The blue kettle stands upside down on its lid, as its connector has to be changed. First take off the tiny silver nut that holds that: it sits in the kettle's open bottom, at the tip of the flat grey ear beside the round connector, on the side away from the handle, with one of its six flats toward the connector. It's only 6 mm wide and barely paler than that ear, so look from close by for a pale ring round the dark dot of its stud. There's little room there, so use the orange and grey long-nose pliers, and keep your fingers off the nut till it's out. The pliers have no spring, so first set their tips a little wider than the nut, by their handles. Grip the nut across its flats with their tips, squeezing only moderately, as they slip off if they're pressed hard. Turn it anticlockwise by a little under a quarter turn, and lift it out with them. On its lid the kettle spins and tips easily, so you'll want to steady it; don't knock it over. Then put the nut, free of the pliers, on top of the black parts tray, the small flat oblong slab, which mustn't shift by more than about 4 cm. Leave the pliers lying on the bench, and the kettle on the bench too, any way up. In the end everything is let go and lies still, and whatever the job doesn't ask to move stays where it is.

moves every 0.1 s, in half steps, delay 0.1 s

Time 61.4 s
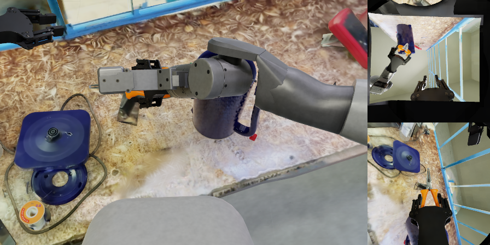C559 R478650366444569547495441580055e588592303 L444620377579534551445500584029e375622269

R500528497488510505500
R501532499490512506500e505532517
R500534497490514506500e506534519
R500528494488510505500
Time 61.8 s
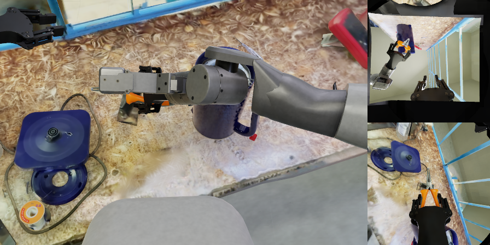C559 R478655366446570547505446584055e588596306 L444620377579534551445500584029e375622269

R502526496490510504500
R503526500491512505500
R503534497490512506500
R504534496487512506500
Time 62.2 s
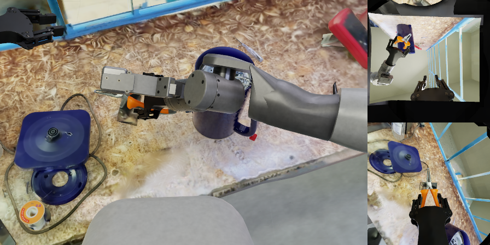C559 R479660366447571547512452587055e588600308 L444620377579534551445500584029e375622269

R504526499490510504500
R503524500491512505500
R506526500490514506500e506534510
R506534498488512505500e506536510
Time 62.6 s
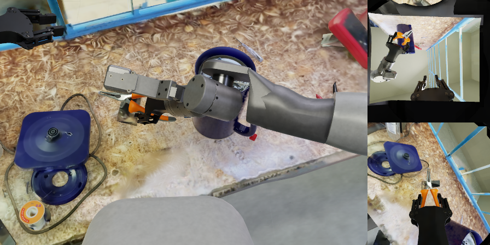C559 R480665366449572547522458588055e588604309 L444620377579534551445500584029e375622269

R506532498488514508500
R504524499491510505500
R504526499491510505500
R506528500490514506500
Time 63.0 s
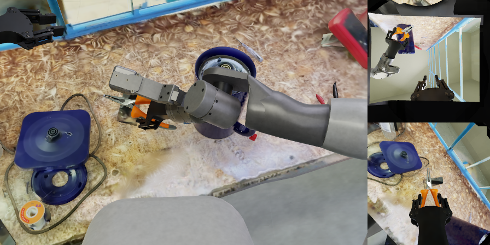C559 R481670366450573546531465589055e589609311 L444620377579534551445500584029e375622269

R507532499488514505500
R506530500490514506500
R504524502491510505500
R504522499491510505500
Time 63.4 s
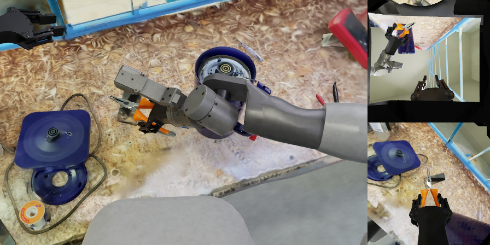C559 R482676366452575545541473587055e589614312 L444620377579534551445500584029e375622269

R506522500491514505500
R506522500491514505500
R504520499491510505500
R503518500493510504500
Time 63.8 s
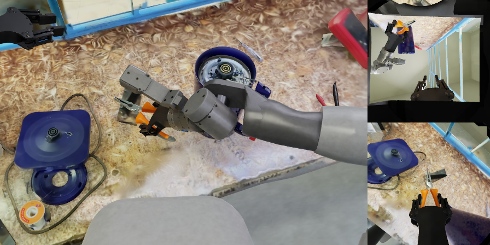C559 R483680367453576545549479585055e590616313 L444620377579534551445500584029e375622269

R504514502494508502500
R500512500494508505500
R500512500493512507500
R503514500491512505500
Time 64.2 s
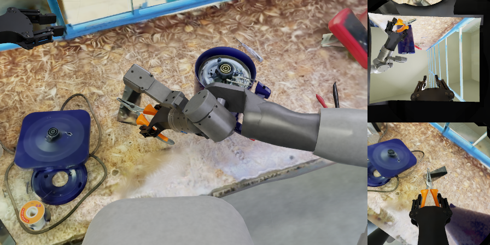C559 R483682367454577545555484582055e589618313 L444620377579534551445500584029e375622269

R503512500493510504500
R500510500494510502500
R499510499494508502500
R499508499496506504500e501516501
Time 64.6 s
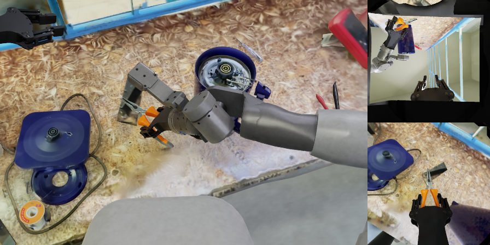C559 R484684367456578545561489578055e589620314 L444620377579534551445500584029e375622269

R501508501496506504500e503516500
R501508499496506504500
R503508500496508504500
R503508500494508502500
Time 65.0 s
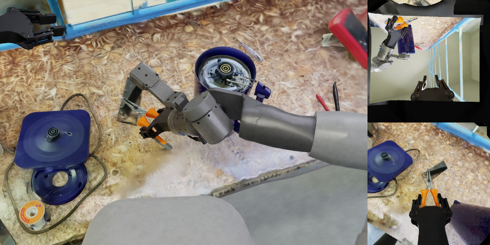C559 R484686367456578544565493576055e589622314 L444620377579534551445500584029e375622269

R501508499494508502500
R500508500497508503500
R500508500497506503500
R500510497494506502500
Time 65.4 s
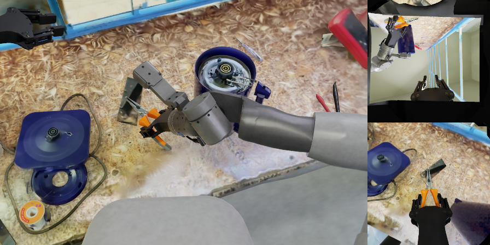C559 R485687367458579545569496572055e589623314 L444620377579534551445500584029e375622269

R501508499494506502500
R500506500496506504500
R500504500
hold
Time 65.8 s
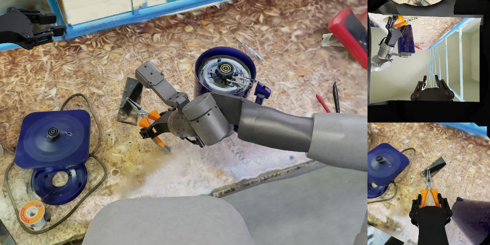C559 R485688367458579544572500570055e589623314 L444620377579534551445500584029e375622269

hold
hold
R499524501
R497542500
R497550497
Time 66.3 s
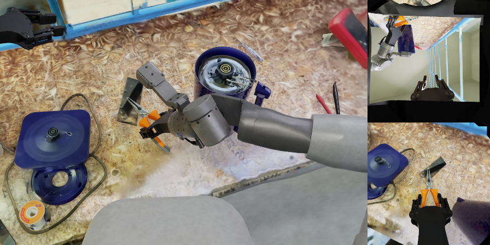C559 R485690368458579544572500569055e589625314 L444620377579534551445500584029e375622269

R497540497
R497532500
R497526500
R499522499
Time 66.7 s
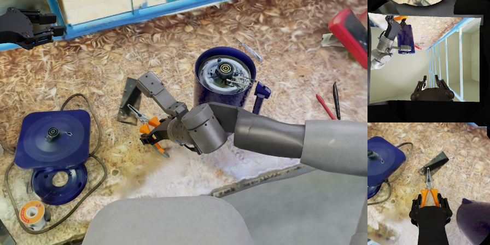C559 R484697368458579544572500569055e588628315 L444620377579534551445500584029e375622269

R499516499
R499516499
R499516499
R500516497
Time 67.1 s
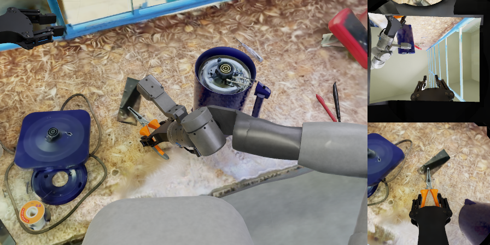C559 R484700368458579544572500569055e587629315 L444620377579534551445500584029e375622269

R499518496
R499514496e499516501
R500512494e499514501
R502512493
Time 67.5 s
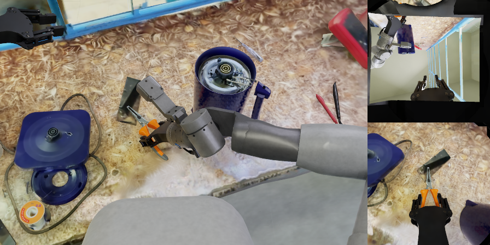C559 R483701368457579545572500569055e587631315 L444620377579534551445500584029e375622269

R505512493
R505512493
R503512495
R503512495
R505512493
R505506493497502497490
R503502495
R500502494499498499514
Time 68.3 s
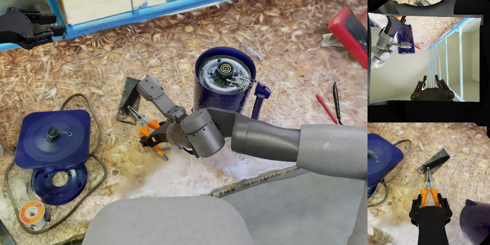C559 R484701368458579545573500568055e587631315 L444620377579534551445500584029e375622269

R500502494500498500514
R500502497500500500510
R501504499
R501504499
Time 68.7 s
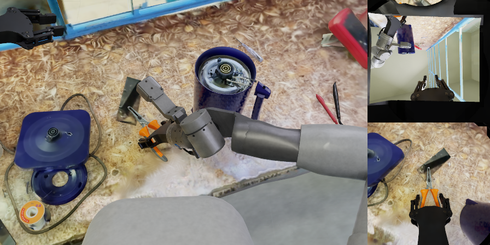C559 R484701368458579545573500569067e587631315 L444620377579534551445500584029e375622269

R501504499
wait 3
R500486500
R500472500
R499462501501500499493
R499462501501500499493
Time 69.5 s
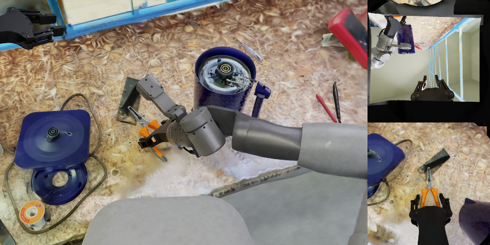C559 R484698367459580544573500569065e587630316 L444620377579534551445500584029e375622269

R492474491499510499481
R488486481497520497484
R480492472496522496476
R480492472495522497484e462514515
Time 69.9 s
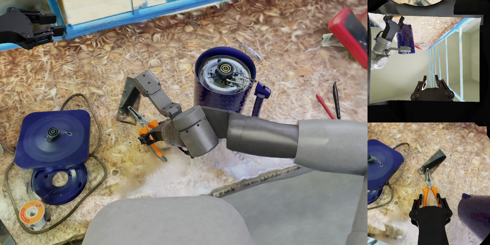C559 R483695364467582547581499559042e584629317 L444620377579534551445500584029e375622269

R485492484499512499490e478516509
R491498490
R497514497
R499524499
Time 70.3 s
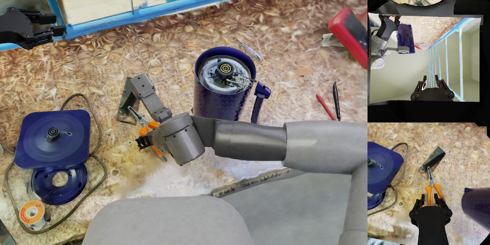C559 R482695363470582548584499554033e581631318 L444620377579534551445500584029e375622269

R499528496
R499522499
R499518499
R499516499
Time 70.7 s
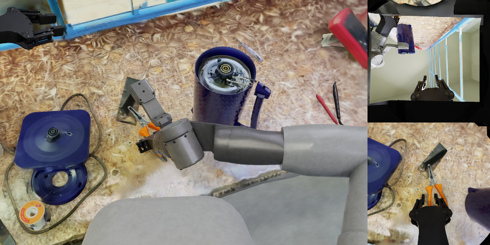C559 R482700362470582548584499554033e581633318 L444620377579534551445500584029e375622269

R499510499
hold
Re500510500
R499498501500500500468e500510500
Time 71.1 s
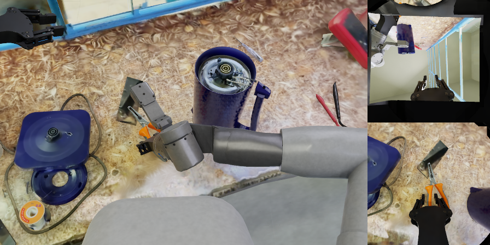C559 R482701362470583548584499554033e581634318 L444620377579534551445500584029e375622269

R499498501499500501468
R500498500500500500480
R500498500500500500486
R500498500500500500486
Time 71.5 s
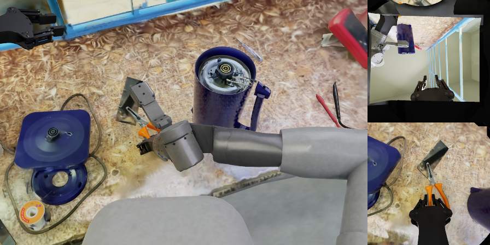C559 R482701362470583548584499554015e581634318 L444620377579534551445500584029e375622269

R500498500500500500486
R500500500497500505490
R500500500494500511490
R497500500495510507490
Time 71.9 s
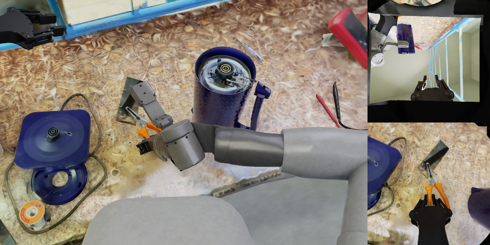C559 R481700362466582546584504554015e581635318 L444620377579534551445500584029e375622269

R495502497497516503490
R486502491499518501490
R488502492499518501490
R489504494499508501490
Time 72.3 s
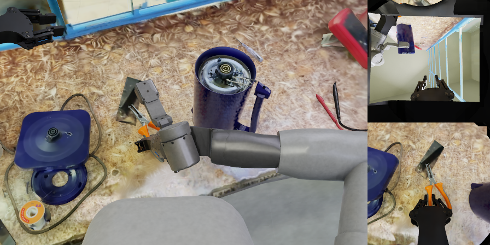C559 R480700362472582549590505542015e579636318 L444620377579534551445500584029e375622269

R495504497
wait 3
R499496499
R499490499
R500482500
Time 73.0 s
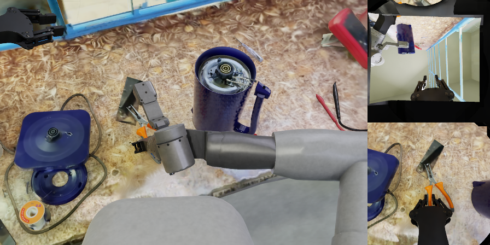C559 R480701361472583549591506542015e578637319 L444620377579534551445500584029e375622269

R500476503
R517482483502500493490
R532490466501500486490
R526494469501498489490
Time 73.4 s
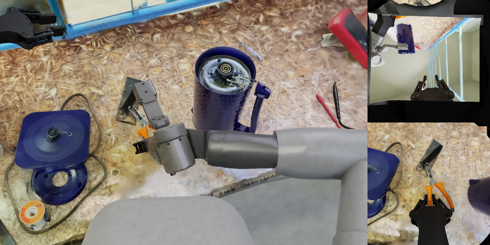C559 R483698357476584548591502542015e579635318 L444620377579534551445500584029e375622269

R523496477
R524498479
R521500479e517478495
R517500483e511474498
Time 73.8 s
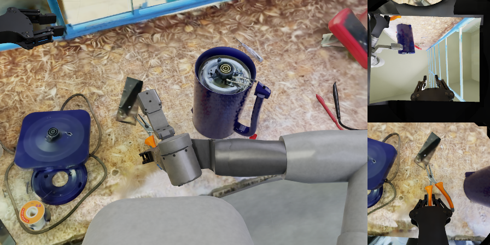C559 R487698352477585548591501542015e582633318 L444620377579534551445500584029e375622269

R515496490
R512502495
R507508496
R506510498
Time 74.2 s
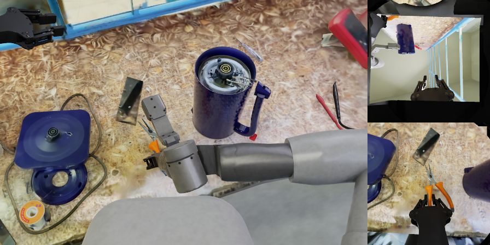C559 R489699351477584549591500542015e583631317 L444620377579534551445500584029e375622269

R504506499e499486501
R503506500e496482501
R501504504
hold
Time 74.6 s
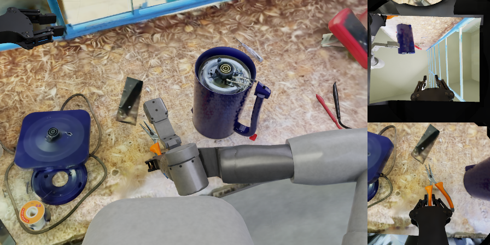C559 R489701350477585548591500542015e583630317 L444620377579534551445500584029e375622269

hold
hold
hold
R501498501501500499516
R501498501501500499516
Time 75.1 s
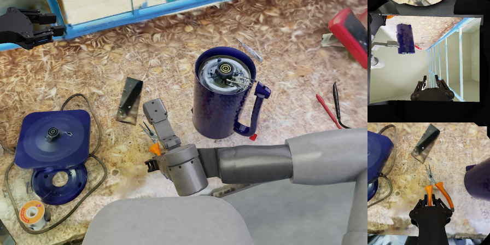C559 R489701350478585549591500542016e583630317 L444620377579534551445500584029e375622269

R501498501500500500513
hold
hold
hold
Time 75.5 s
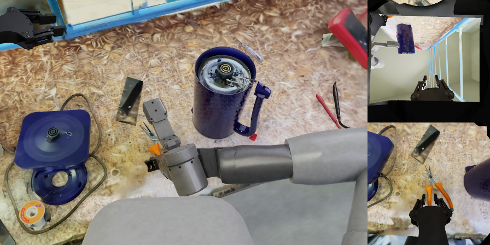C559 R489701351478584549591499542029e583629317 L444620377579534551445500584029e375622269

hold
R501478501501502501500
R503456503
R498440504512494505500
R498436504522488510500
R499432499521482511500
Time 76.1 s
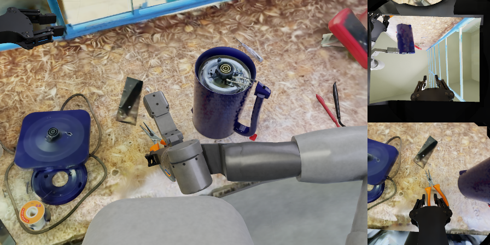C559 R489691351473579554589499545029e587626315 L444620377579534551445500584029e375622269

R499428499516478509500
R499452501510486505500
R501482501
hold
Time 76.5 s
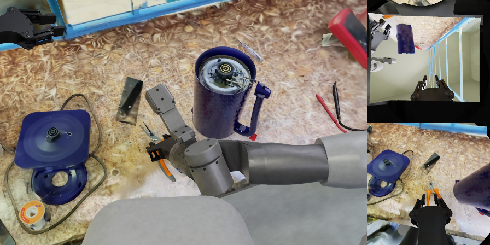C559 R489682351465574557584499554029e593623312 L444620377579534551445500584029e375622269

hold
hold
hold
hold
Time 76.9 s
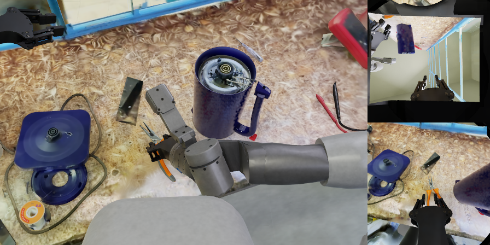C559 R489682351465574557584499554029e593623312 L444620377579534551445500584029e375622269

hold
hold
hold
hold
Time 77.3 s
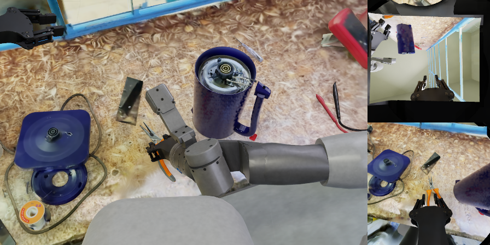C559 R489681351465574557584499554029e593623312 L444620377579534551445500584029e375622269

hold
hold
hold
hold
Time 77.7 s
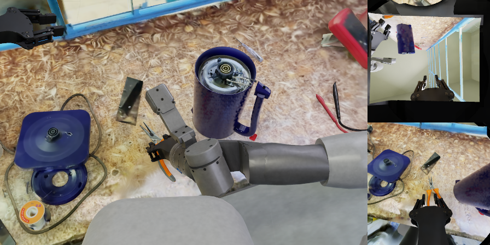C559 R489681351464574557584499554029e593623312 L444620377579534551445500584029e375622269

done
